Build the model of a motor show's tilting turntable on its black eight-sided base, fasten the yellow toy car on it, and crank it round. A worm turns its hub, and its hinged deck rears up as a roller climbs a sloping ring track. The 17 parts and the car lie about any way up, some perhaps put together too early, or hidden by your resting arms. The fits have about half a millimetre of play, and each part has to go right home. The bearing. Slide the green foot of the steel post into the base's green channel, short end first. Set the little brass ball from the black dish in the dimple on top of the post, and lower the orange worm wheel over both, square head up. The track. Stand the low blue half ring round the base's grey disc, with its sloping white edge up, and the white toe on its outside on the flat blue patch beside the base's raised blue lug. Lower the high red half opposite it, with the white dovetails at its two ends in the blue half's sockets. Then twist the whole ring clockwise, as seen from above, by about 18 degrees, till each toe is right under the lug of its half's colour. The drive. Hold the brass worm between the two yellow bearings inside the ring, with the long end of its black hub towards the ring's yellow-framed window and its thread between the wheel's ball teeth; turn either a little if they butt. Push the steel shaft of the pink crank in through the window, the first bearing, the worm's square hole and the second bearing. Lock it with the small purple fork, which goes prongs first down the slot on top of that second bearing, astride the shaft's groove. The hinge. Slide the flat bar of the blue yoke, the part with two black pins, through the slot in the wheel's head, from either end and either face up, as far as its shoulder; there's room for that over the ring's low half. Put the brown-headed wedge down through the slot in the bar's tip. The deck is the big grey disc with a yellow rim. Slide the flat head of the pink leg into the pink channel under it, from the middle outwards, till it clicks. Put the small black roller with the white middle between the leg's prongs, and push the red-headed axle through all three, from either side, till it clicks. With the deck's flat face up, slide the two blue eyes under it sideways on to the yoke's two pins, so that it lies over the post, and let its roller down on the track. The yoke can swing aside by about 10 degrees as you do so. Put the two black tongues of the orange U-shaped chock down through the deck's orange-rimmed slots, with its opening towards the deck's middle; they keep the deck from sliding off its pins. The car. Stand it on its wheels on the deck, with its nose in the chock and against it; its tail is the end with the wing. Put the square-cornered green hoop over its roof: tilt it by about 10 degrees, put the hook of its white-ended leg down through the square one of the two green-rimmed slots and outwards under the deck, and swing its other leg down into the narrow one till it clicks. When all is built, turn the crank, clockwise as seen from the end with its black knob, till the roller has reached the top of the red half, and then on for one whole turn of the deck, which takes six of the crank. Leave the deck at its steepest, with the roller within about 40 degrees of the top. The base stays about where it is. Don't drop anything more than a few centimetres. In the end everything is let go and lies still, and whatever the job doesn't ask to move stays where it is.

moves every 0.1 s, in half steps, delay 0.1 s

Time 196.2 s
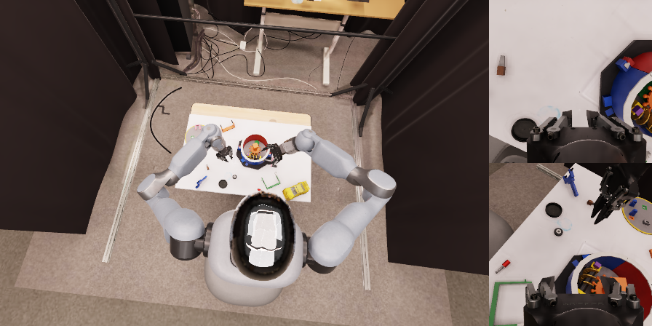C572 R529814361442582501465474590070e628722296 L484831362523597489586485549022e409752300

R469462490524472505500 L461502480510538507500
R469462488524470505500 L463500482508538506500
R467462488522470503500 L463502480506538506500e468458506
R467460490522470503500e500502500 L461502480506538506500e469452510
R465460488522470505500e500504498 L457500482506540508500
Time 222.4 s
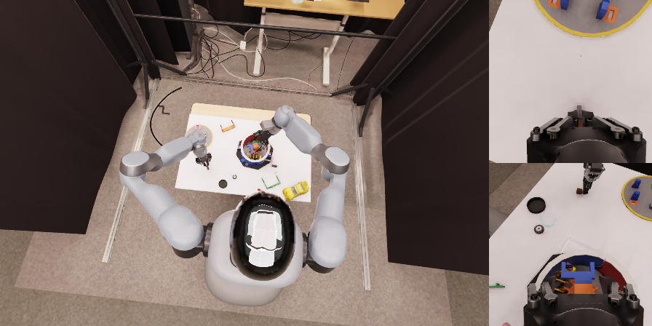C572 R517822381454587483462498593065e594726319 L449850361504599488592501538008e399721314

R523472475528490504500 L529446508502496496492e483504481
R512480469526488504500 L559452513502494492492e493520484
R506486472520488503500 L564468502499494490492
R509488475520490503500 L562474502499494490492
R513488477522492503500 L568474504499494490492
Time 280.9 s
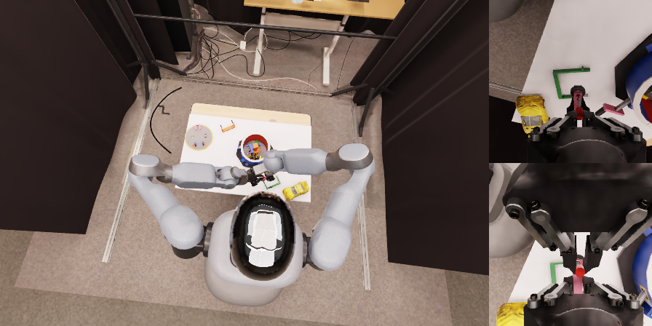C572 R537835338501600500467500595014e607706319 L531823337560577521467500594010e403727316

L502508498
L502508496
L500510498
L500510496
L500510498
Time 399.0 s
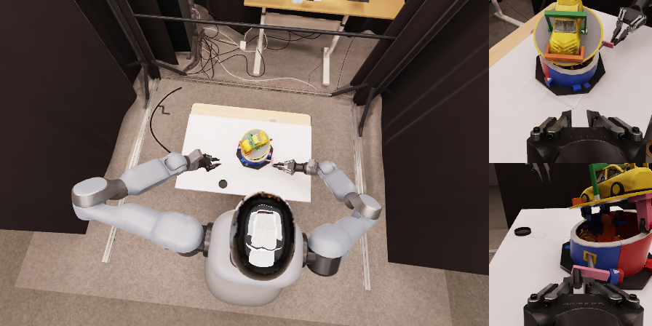C572 R548839359412543522524499597014e625747277 L472813355557577529544501410023e376701284

R500500500500500500495
R500500500500500500495
R500500500500500500495
R500500500500500500509
hold
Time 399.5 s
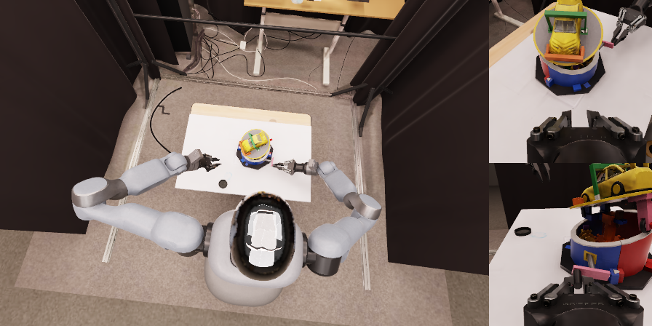C572 R548839359412543522524499597013e625747277 L472813355557577529544501410023e376701284

hold
hold
R502486508
R505470516
R508466530
R508472540
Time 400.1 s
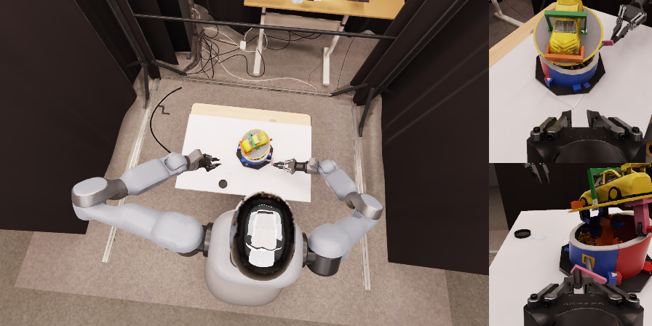C572 R549836360412543521523500597013e625746277 L472813355557577529544501410023e376701284

R511490543
R511502545
R512518541e461524526
R512530535e455530527
R509540523
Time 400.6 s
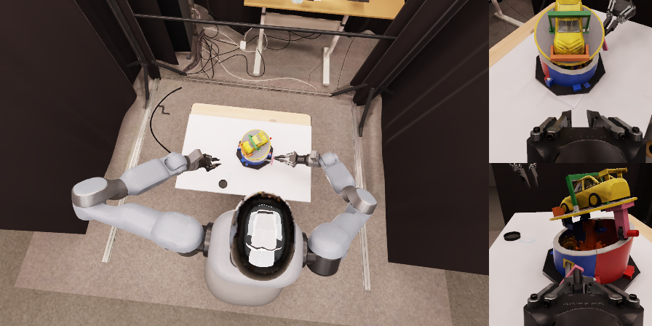C572 R550836369412542521523499597013e620748283 L472813355557577529544501410023e376701284

R507546512
R504544494
R501542482
R496534468
R494528458
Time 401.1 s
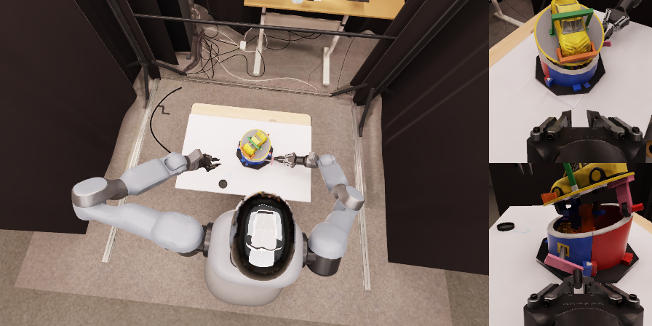C572 R550845370412542522524499597013e612753286 L472813355557577529544501410023e376701284

R491508454e527508452
R489496453e535504446
R490478465
R490468469
R493460482
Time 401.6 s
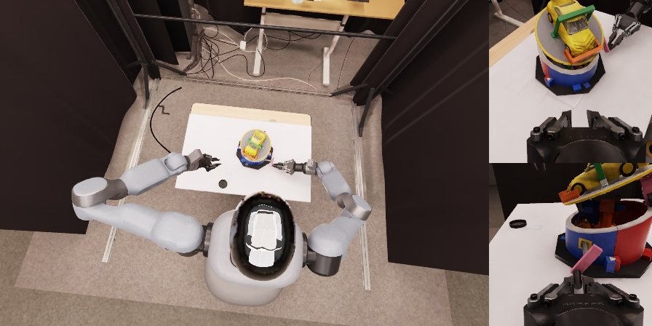C572 R549845360412543522524500597013e618754277 L472813355557577529544501410023e376701284

R496456492
R500456508
R503458520
R506468534e498500506
R509476544e487506515
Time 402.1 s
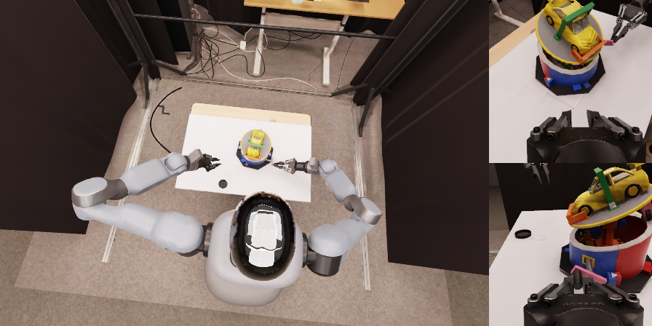C572 R549836360412543521523500597013e623750274 L472813355557577529544501410023e376701284

R511494549
R513508545
R512524539
R510532531
R507540518
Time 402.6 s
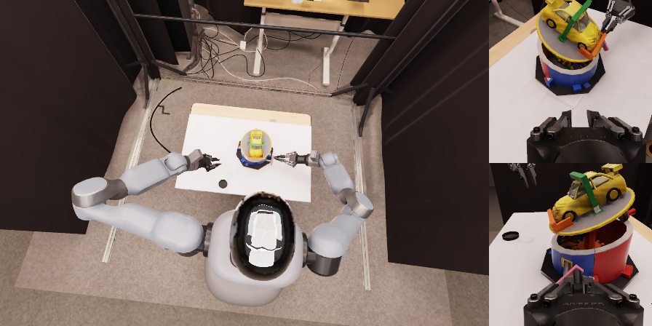C572 R550836370412542521523499597013e617752281 L472813355557577529544501410023e376701284

R506544506
R501544490
R499540480
R496530466
R493524456e512516459
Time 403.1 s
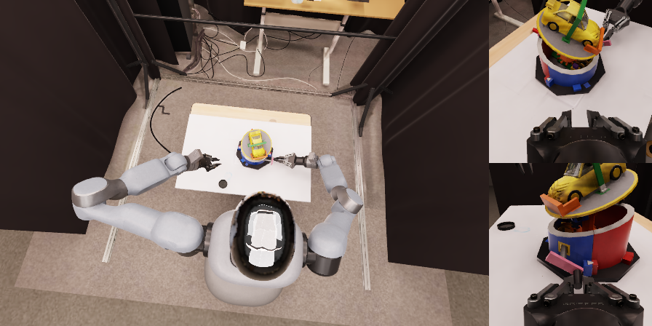C572 R550845370412542522524499597013e611756284 L472813355557577529544501410023e376701284

R489506455e525510448
R488490459
R490474467
R490466473
R495458486
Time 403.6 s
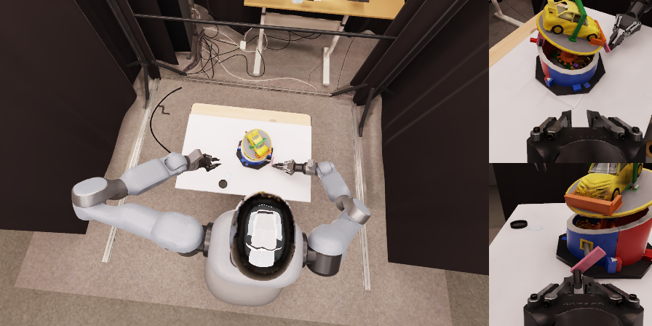C572 R549845360412543522524500597013e617756274 L472813355557577529544501410023e376701284

R498454496
R501458514
R503462524e506496498
R508472536e493502510
R509480546
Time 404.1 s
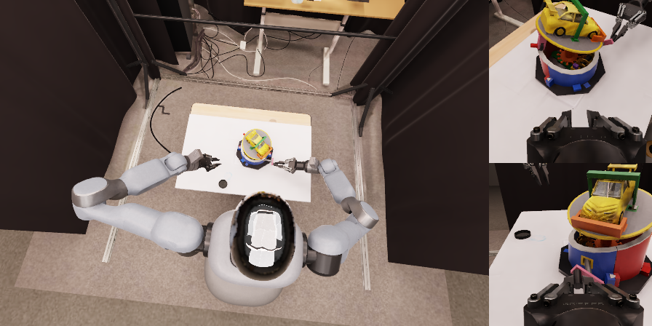C572 R549835361412543521523500597013e621753271 L472813355557577529544501410023e376701284

R506494528
R507504526
R507510524
R507510526
R505508514
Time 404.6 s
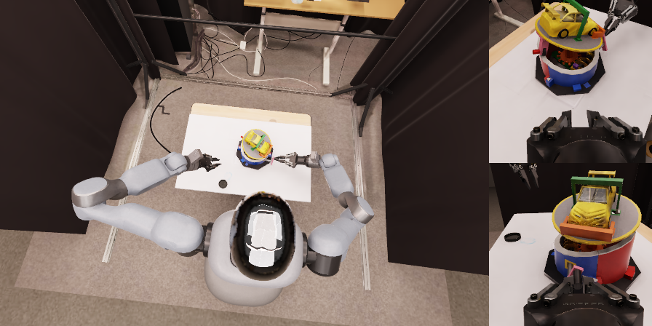C572 R550835368412542522524499597013e618754276 L472813355557577529544501410023e376701284

R505510510
R504512508
R502512508
R502512506
R502512506
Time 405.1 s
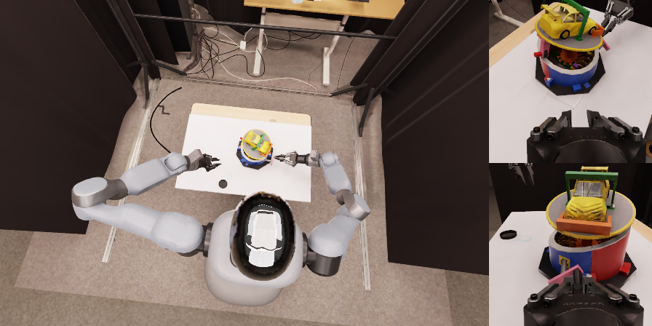C572 R551837371412542522524499597013e615755280 L472813355557577529544501410023e376701284

R502514506
R502510504
R502506502
hold
hold
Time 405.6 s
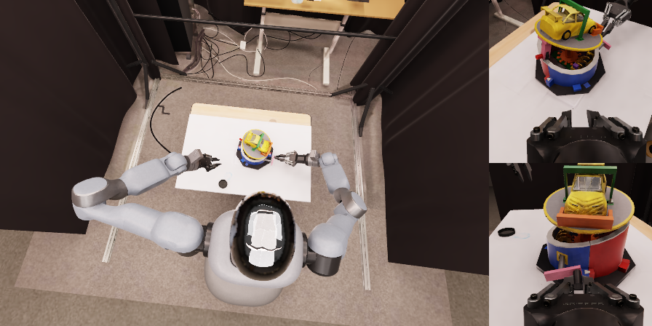C572 R551839371412542522524499597013e613756282 L472813355557577529544501410023e376701284

hold
hold
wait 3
R500516500
R500534498
R497542486
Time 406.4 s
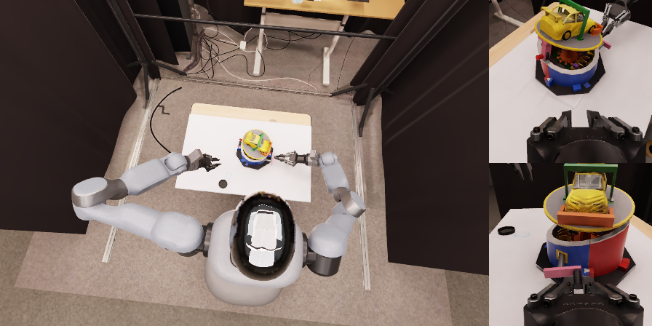C572 R551841372412542522523499597013e612756282 L472813355557577529544501410023e376701284

R497538476
R494528464
R489518457
R489500455
R487488457
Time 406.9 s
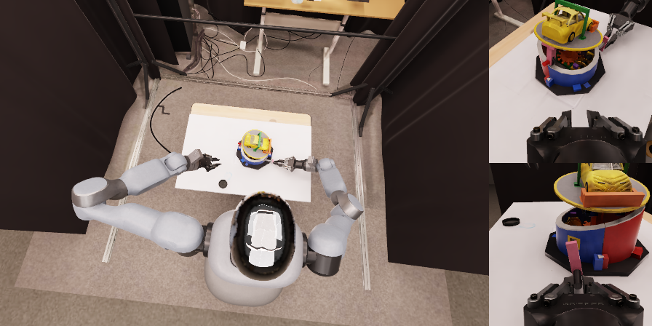C572 R550847365412543522524499597013e611759279 L472813355557577529544501410023e376701284

R490474465e533498446
R490466473e531496450
R495458488
R498454500
R501458516
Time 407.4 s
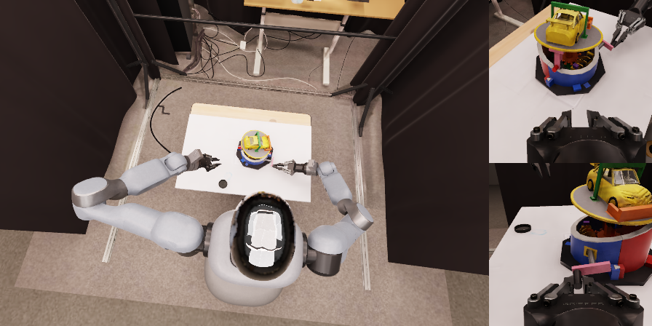C572 R548841359412543521523500597013e618757270 L472813355557577529544501410023e376701284

R504462528
R508472540
R511476551
R513496555
R513512545
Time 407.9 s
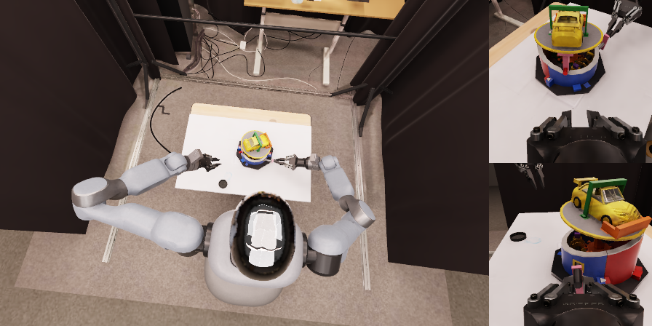C572 R550834365412543521523499597013e618755273 L472813355557577529544501410023e376701284

R510528533
R509536525
R507542510
R504544500
R499542484
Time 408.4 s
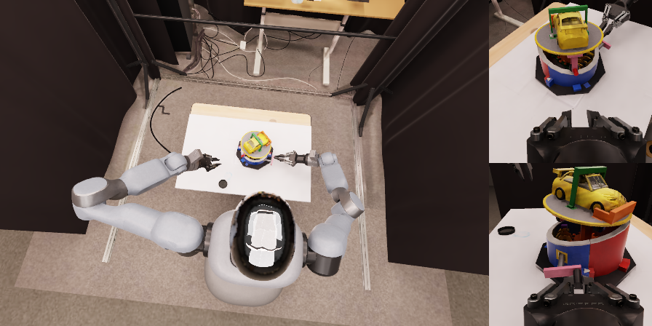C572 R551841372412542522523499597013e610758282 L472813355557577529544501410023e376701284

R496536474
R494526462
R489516455
R489498455e527512440
R487484457e528508438
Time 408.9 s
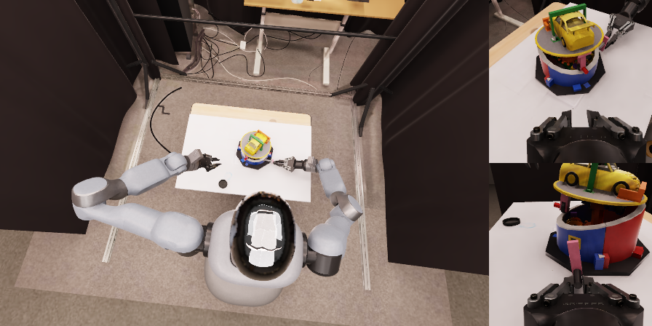C572 R550847365412543522524499597013e610760278 L472813355557577529544501410023e376701284

R490470471
R493462476
R496456492
R498454502
R501458518
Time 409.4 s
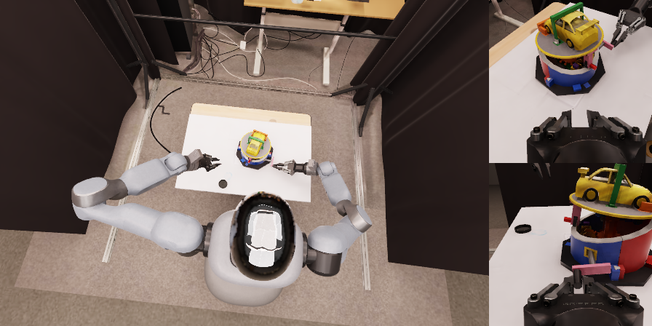C572 R548840359412543521523500597013e617759268 L472813355557577529544501410023e376701284

R504462530
R508474540
R511480551
R513502549
R510516541
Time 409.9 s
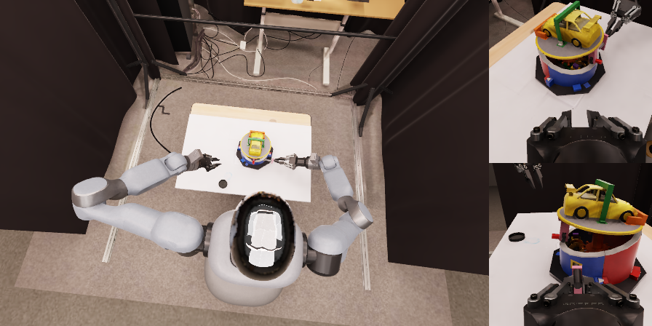C572 R550834366412542521523499597013e617757273 L472813355557577529544501410023e376701284

R510530531
R507538524
R504542508
R504544496
R499540482
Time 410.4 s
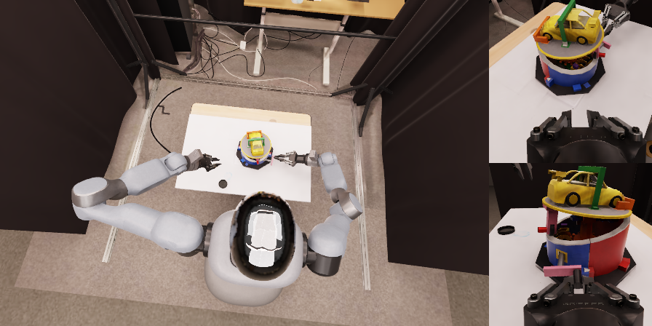C572 R551841372412542522523499597013e609759282 L472813355557577529544501410023e376701284

R496536472
R497524476
R494514472
R494504472
R492504470
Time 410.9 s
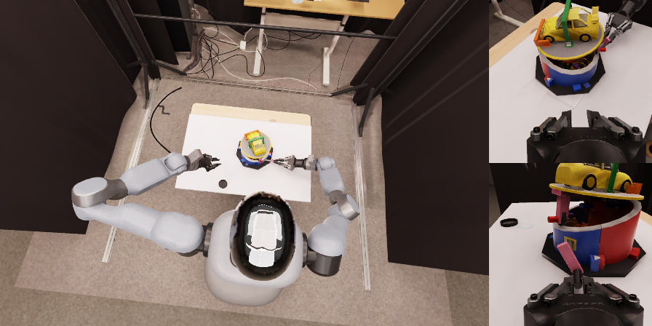C572 R550847367412543522524499597013e608761280 L472813355557577529544501410023e376701284

R493502480
R493492478e514506463
R492482468e525506448
R493484476
R496492492
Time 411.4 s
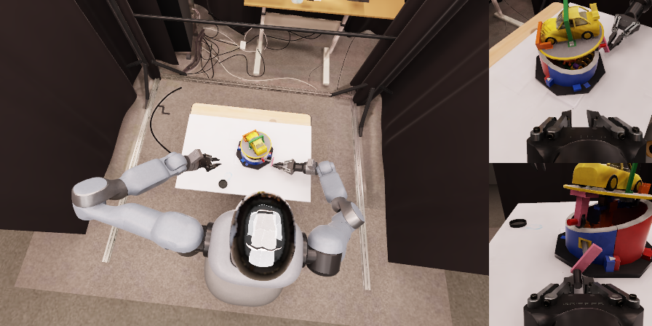C572 R549846361412543522524499597013e611762272 L472813355557577529544501410023e376701284

hold
hold
hold
R496482492
R495466486
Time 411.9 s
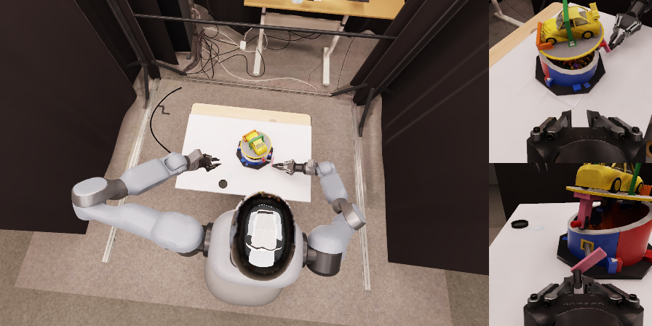C572 R549845360412543521524499597013e613761270 L472813355557577529544501410023e376701284

R496456494
R498454506
R503460520
R506464532
R511476543
